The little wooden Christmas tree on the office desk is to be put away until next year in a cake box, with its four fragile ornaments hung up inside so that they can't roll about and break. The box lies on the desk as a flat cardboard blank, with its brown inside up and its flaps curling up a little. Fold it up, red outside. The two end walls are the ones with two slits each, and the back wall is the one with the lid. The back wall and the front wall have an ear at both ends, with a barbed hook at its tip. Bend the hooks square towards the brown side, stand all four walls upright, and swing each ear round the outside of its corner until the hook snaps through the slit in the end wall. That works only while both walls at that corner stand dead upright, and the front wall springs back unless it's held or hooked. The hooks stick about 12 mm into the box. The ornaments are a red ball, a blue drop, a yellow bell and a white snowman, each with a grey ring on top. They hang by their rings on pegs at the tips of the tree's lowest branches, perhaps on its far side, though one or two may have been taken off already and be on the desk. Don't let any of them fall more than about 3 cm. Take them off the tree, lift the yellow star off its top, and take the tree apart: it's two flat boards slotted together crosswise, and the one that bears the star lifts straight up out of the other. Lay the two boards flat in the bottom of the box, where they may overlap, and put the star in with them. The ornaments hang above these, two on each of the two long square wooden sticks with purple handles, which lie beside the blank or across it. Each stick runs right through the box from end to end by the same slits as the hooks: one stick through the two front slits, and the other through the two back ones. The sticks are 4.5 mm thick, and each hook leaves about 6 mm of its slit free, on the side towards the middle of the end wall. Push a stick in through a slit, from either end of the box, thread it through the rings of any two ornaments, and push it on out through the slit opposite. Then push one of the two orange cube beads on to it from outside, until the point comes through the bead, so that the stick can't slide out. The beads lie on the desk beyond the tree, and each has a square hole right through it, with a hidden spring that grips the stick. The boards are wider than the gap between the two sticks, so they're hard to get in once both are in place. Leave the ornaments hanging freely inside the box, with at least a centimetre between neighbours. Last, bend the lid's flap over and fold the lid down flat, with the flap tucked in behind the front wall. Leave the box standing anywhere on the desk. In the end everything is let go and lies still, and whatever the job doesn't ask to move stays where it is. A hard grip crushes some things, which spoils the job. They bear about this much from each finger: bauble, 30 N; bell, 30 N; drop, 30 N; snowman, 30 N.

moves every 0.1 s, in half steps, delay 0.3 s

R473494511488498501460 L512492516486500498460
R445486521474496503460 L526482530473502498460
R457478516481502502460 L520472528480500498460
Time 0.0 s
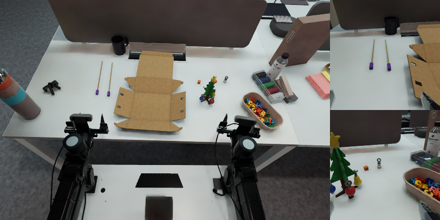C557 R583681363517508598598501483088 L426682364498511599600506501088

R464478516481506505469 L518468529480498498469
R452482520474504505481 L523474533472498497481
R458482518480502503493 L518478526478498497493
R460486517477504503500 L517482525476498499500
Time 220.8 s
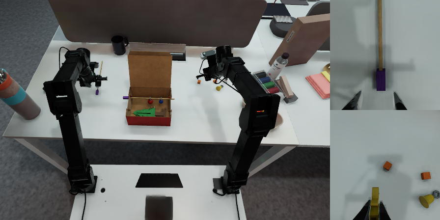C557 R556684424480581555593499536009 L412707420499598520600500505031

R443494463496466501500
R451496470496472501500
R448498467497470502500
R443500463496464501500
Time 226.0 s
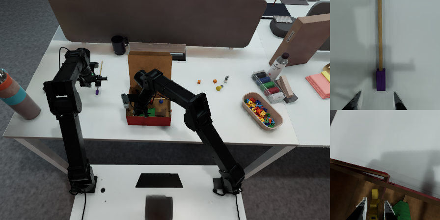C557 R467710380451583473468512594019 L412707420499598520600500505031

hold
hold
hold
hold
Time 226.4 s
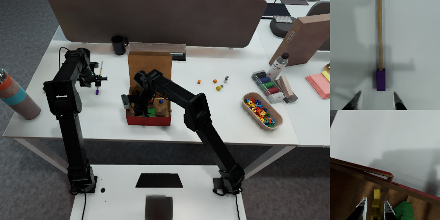C557 R468710379452583472469513594019 L412707420499598520600500505031

R522468498
R544436498
R560412501
R561408503
R563442512500514500516
R560468514499530498516
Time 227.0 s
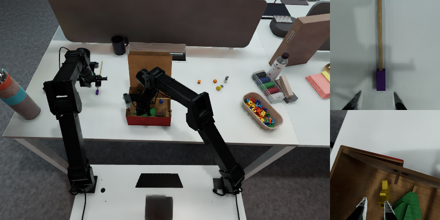C557 R472704379452583471469515594019 L412707420499598520600500505031

R555482528502540499509
R553484537506544498500
R552486540505546496500
R554486539505546496500
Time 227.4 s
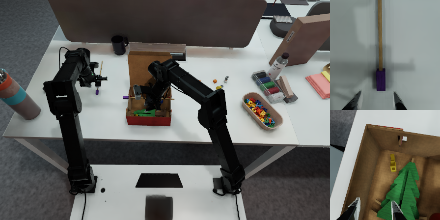C557 R484694380449583475480516597034 L412707420499598520600500505031

R557488539505546496500
R557486539505546496500
R557486539505546496500
R557488539505546496500
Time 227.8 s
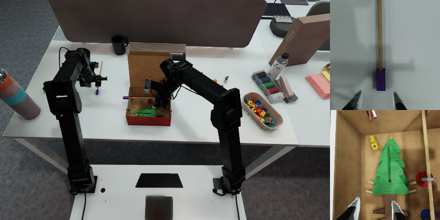C557 R495692386446584492510516598034 L412707420499598520600500505031

R558488538505548496500
R558488538505548496500
R558486538505546496500
R559486540503546495500
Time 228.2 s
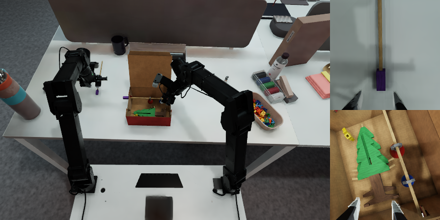C557 R505691391449585507538515591034 L412707420499598520600500505031

R561488538503548495500
R561490536505548496500
R561492536505546496500
R561494538505546496500
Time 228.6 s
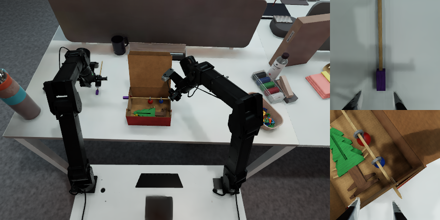C557 R514689396454587519559514580034 L412707420499598520600500505031

R561498538503548495500
R563500537503548495500
R564504536506548495500
R565506538506548495500
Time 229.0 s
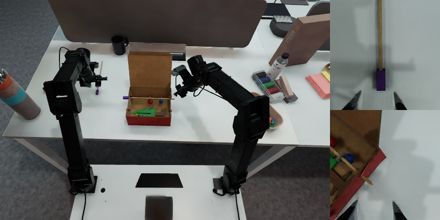C557 R525689401463588531579512560034 L412707420499598520600500505031

R565508538506548495500
R565512538506548495500
R564518536503548495500
R565520538503548495500
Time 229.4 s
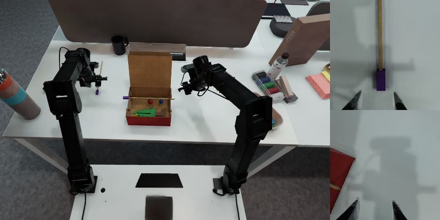C557 R535691406475588540593510536034 L412707420499598520600500505031

R567520536503548495500
R567518536505548493500
R567518536505548493500
R567518536505548493500
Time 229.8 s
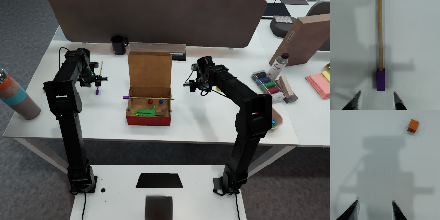C557 R547695412491589545600507505034 L412707420499598520600500505031

R568516538507548492500
R569516535507548492500
R569516535505548493500
R570516534505548493500
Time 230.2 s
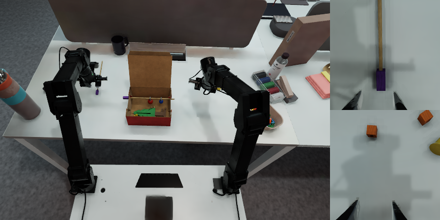C557 R556700416504589545598505481034 L412707420499598520600500505031

R549508520504534492500
R545506515504530492500
R543506519502530493500
R549508520502530493500
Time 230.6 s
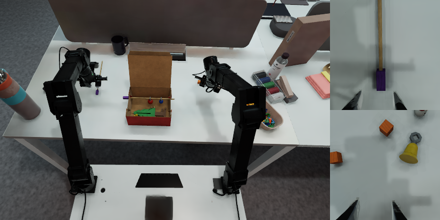C557 R566704421518589543590503456034 L412707420499598520600500505031

R539504510502522493500
R532500508502518493500
R529500510502516493500
R531502511502518493500
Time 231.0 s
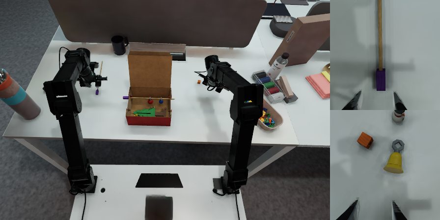C557 R573706424526588539581502442034 L412707420499598520600500505031

R530502509504516492500
R529500508504514492500
R529498508501514492500
R529498510502516493500
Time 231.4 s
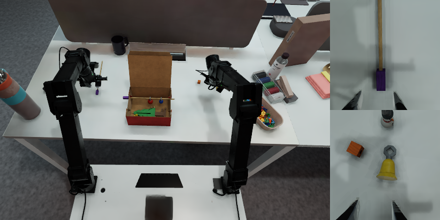C557 R575707426528588537577502436034 L412707420499598520600500505031

R525498506502512493500
R520496502502508493500
R517494502502504493500
R514494502502504493500
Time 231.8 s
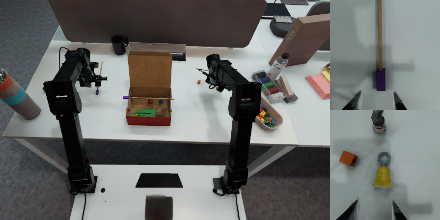C557 R577708427531588535572502431034 L412707420499598520600500505031

R514494502501504492500
R514494502501504492500
R511496501502502493500
R506498501
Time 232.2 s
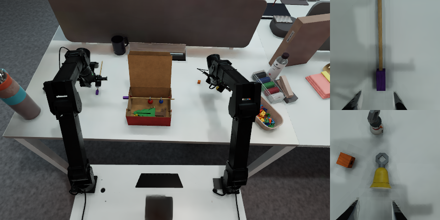C557 R578708427533588535571501430034 L412707420499598520600500505031

hold
R501496502
hold
hold
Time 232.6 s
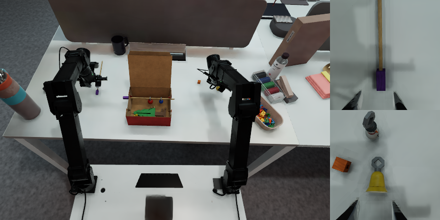C557 R579708427535587535571500429034 L412707420499598520600500505031

R515508516492502509500
R528516529485504517500
R521522517485502517500
R519528505481502515500
R511524511482500516500
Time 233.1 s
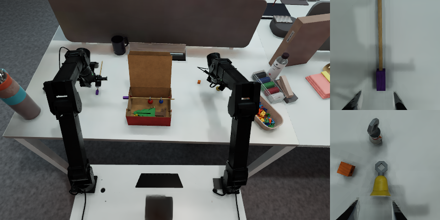C557 R580708430534588534570501429034 L412707420499598520600500505031

R511526514484500518500
R510522503486500514500
R504522499491498507500
R496520498495496504500
